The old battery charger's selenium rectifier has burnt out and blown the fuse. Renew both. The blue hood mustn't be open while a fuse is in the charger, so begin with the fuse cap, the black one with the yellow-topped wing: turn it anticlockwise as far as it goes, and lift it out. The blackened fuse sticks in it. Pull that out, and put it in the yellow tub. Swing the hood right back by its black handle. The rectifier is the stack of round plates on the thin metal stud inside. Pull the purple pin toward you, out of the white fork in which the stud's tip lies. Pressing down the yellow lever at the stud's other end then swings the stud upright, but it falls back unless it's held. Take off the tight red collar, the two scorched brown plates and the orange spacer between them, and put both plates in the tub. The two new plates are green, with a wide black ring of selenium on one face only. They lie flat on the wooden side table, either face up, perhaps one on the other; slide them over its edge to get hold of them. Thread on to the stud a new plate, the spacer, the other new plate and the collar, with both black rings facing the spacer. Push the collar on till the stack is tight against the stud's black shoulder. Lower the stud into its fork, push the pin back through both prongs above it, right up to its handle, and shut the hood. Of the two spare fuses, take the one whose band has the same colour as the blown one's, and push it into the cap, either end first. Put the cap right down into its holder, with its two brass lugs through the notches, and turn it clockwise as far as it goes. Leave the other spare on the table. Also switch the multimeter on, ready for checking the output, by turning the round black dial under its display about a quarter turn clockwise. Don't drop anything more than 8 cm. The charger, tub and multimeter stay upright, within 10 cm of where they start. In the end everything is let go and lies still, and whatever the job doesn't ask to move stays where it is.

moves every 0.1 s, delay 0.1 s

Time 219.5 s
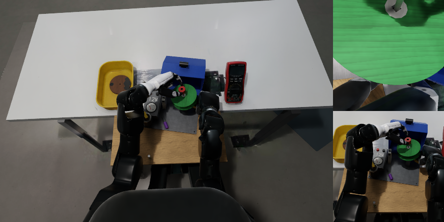C565 R527698352470592525524482595000e531687264 L509669353575565489515499599024e463673283

R500504499 L499502500
R500504499 L499502500
R499504499 L499502500
R500504499
R499504499
R500504499
R499504499
R500504499
R500504499
R500504499 L502506500
R500504499 L503511499
R500504499 L502511499
R500504499 L503512499
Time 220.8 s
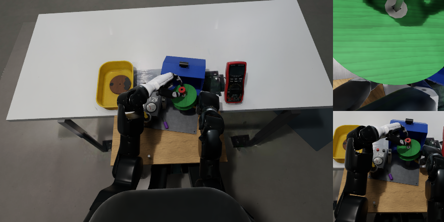C565 R527698352470592525524482595000e531687264 L509670353576564490515498599024e463674282

R500504499 L503513499
R499504499 L503513499
R500504499 L502510499
R500504499 L502510499
R500504499 L502510499
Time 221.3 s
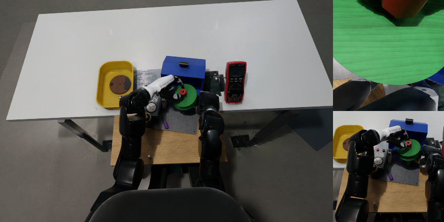C565 R527698352470592525524482595000e531687264 L510674353576564490515498599024e464676281

R500504499 L502512499
R500504499 L502511499
R499504499 L502508499
R500504499 L501507499
R499504499 L501507499
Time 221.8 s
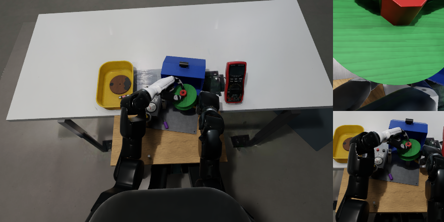C565 R527698352470592525524482595000e531687264 L510675353576564490515497599024e464677280

R499504499 L501507499
R499504499 L501506499
R499504499 L501507499
R499504499 L501507499
R499504499 L502507499
R499504499 L501506499
R499504499 L501507499
R499504499 L501507499
R499504499 L501506499
R499504499 L501506499
R499504499 L501507499498500501524
R499504499 L501507499498500501524
R499504499 L501506499498501501514
R499504499 L501499500500500500506
R499504499 L501499500500500500505
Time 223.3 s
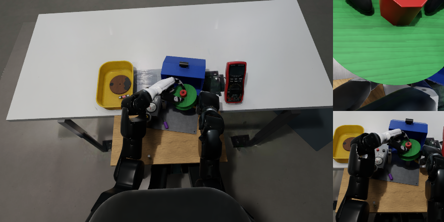C565 R527698352470592525524482595000e531687264 L510677353576564490515499599036e464677280

R499504499
R500504499
R500504499
R500504499
R500504499 L494494500
R500504499 L489489501
R500504499 L486487502
R500504499 L486486504
R500504499 L488486504
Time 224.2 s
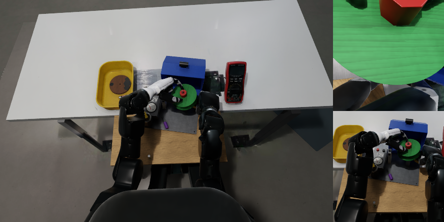C565 R527698352470592525524482595000e531687264 L508676352575565488516501599037e463676281

R500504499 L491488503
R500504499 L492490503
R500504499 L491491502506499503500
R500504499 L490493500510499507500
R500504499 L490495499511499509500
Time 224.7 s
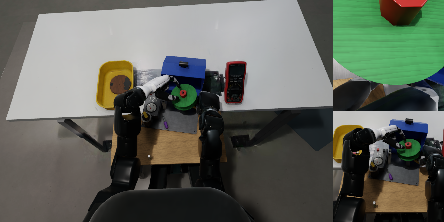C565 R527698352470592525524482595000e531687264 L505673352573567491515497599037e461676282

R500504499 L493498500506499505500
R500504499 L495498501503499502500
R500504499 L496498502
R499504499 L496498502
R500504499 L496497502
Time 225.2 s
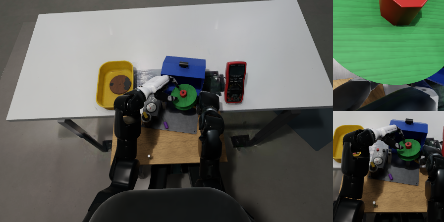C565 R527698352470592525524482595000e531687264 L504672352569572496515491598037e460677281

R500504499 L496498502
R500504499 L497498501
R500504499
R500504499
R500504499
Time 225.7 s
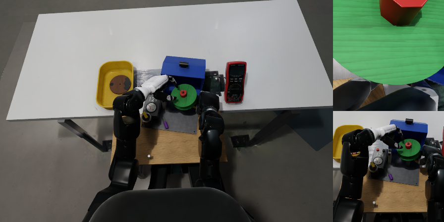C565 R527698352470592525524482595000e531687264 L503672352569573497515491598038e459677281

R500504499
R500504499
R500504499
R500504499 L497500497505499505500
R500504499 L493500495511499511500
R500504499 L492502491513499514500
R500504499 L492503490513499515500
R500504499 L492504488513499515500
R500504499 L492505487513499514500
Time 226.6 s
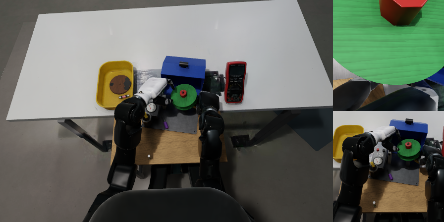C565 R527698352470592525524482595000e531687264 L499672349553584513516475596038e457681277

R503497499 L491506486513499514500
R506490500499500498500 L490507485513500515500
R504484500499500495500 L490507484513501515500
R500477503501500492500 L490507484512500515500
R496470506503500491500 L489507484512501515500
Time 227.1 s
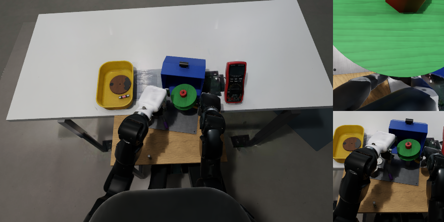C565 R529699349474595519524487596000e531686265 L494674343529590534523459588038e452688271

R494465509504499491500 L489506484512502516500
R491465509504498491500 L489508485511502516500
R490467509504499491500 L491510485510503516500
R487469509504499491500 L494512486509505517500
R485471509504498492500 L496513487508505517500
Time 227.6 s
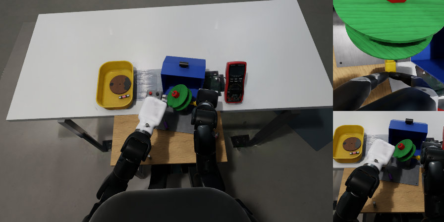C565 R528691350490598516522487597000e529682269 L489677336506586550539452578038e445692265

R484472509504498492500 L500516490507505518500
R485474509504499493500e481484507 L503518491506506518500
R483477508504499495500e479485505 L507520493505506518500
R480478508504498497500 L508519494504505518500
R487474507507493493500 L509520494504504519500
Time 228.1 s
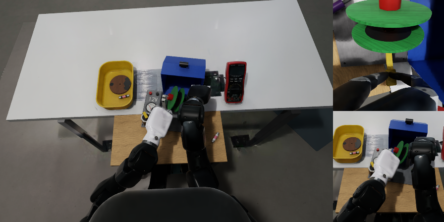C565 R522686350502599514520486597000e524678272 L489684331484578561559458569038e440694261

R495470506511489489500 L508519495504503520500
R500468504513487487500 L508519496504502519500
R502470502513488486500 L507517497504501519500e502495508
R503470502513489486500 L505516499504500519500e502494510
R502469501513488486500 L504513502505500519500
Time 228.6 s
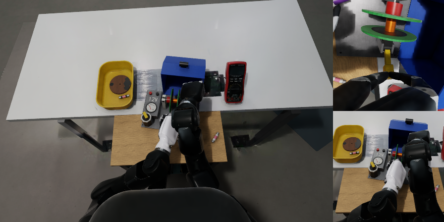C565 R519677350517595526498474597000e524679271 L492693329462564567573476564038e441694262

R502469501512488486500 L501512504505499519500
R502469501512489486500 L501514503505500520500
R499468504512489485500 L503515504504500515500
R497468506512488485500e525497513 L503517505502500510500
R494471509511487485500e529494516 L503510504501500505500
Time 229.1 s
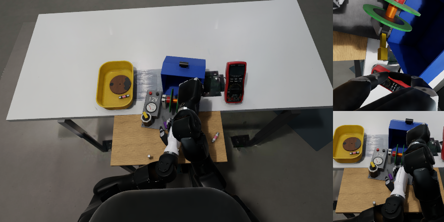C565 R520669349534584542473466590000e531681272 L492700331445545570577494564038e442693264

R496473512511488485500 L503502502
R494474515511487485500 L503498501
R490476516510485486500 L503498501
R489480518509485486500e532484520 L503498501
R489481519509485486500e536480522 L503498502
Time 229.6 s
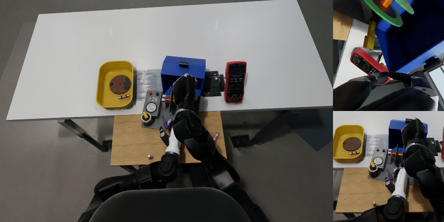C565 R517664354542570557447468578000e543679277 L492702331443543570577497564038e443693264

R492480520510484486500 L503498501
R492481519509484487500 L502498501
R491485517508483488500e533476517
R490485516508482489500e536472518
R496481516509483488500
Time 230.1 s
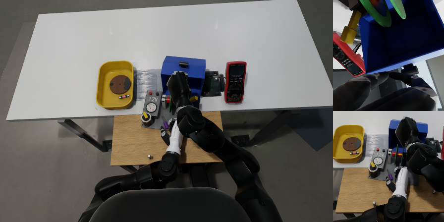C565 R513664361539557573422477559000e557672283 L493702332444542571577496564038e443693264

R496481515508483489500
R493485513507482489500
R493486512507482489500e530465513
R495486512508482489500e531461513
R499482513509483490500
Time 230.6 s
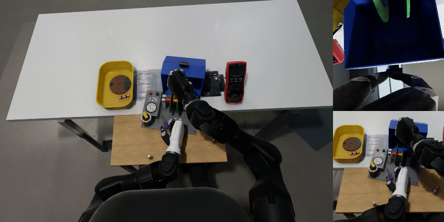C565 R511664368524543587405491531000e571662288 L493701332444542571577496564038e443693264

R500482510507489494500
R497486507505493496500
R493488505504493498500e506476508
R491489505504493498500e506474509
R492486506504494498500
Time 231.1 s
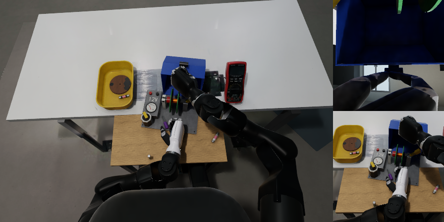C565 R513665372519539590402497522000e577654290 L493701332444542571577496564038e443693264

R495484507504495499500
R491487502503495500500
R490488499503495500500e500489504
R489487498502496500500e500489504
R490486498502496500500
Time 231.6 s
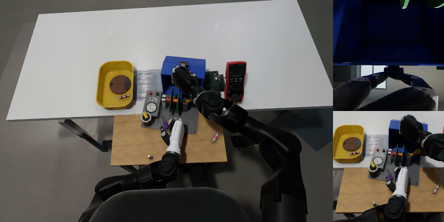C565 R514664374518537591402499520000e578650292 L493701332444542571577496564038e443693264

R490486498503496501500
R490488498502496501500
R493492499501497500500
R495494499
R497497499
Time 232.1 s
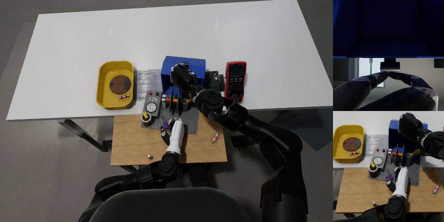C565 R512661374516535592402498518000e578648292 L493701332444542571577496564038e443693264

hold
hold
hold
L499505500500500500487
L499510499500500500487
